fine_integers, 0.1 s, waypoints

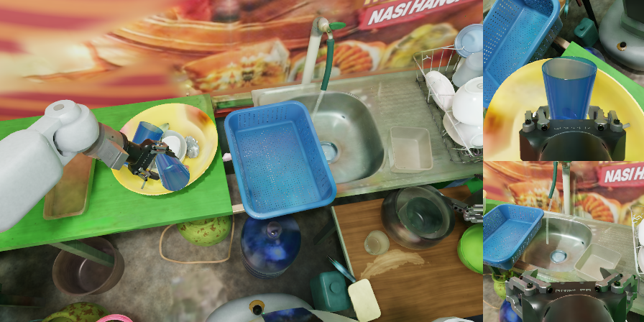R 297 -466 338, 74 30 -60, 37 -93 0, 102. L 492 200 233, 4 -50 -86, -62 67 -41, 62. Camera 103 66 1034, 43 -7 -90, -15 -99 0
29678,-46633,33750,-26162,-4972,-13117,10180,49227,20037,23306,9684,-27389,7600,6196

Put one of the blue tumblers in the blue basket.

29678,-46633,33750,-26162,-4972,-13117,10180,49104,20103,23956,9785,-27279,7638,2191
